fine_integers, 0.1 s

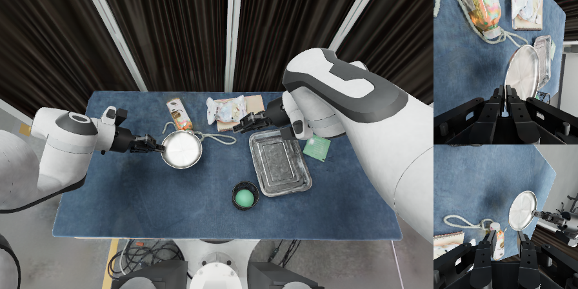R 494 -67 237, -5 74 -67, -30 63 71, 30. L 463 199 143, 5 -74 -67, 2 -67 75, 3. Camera 187 -10 854, 38 2 -92, 2 -100 -2
49418,-6748,23680,-4628,27637,12324,2984,46317,19945,14267,22988,508,530,309

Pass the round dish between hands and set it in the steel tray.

48986,-5829,22975,-3764,28646,12956,3002,44042,16847,17481,22783,1496,736,22
